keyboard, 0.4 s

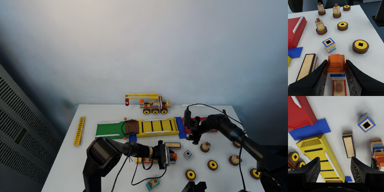R 234 711 407, -28 92 26, -27 19 -94, 53. L 141 792 318, 87 49 6, -1 13 -99, 31. Camera 872, -1 72 70, 100 1 0

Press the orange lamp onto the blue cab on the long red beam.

R> x1 L> f11 x31
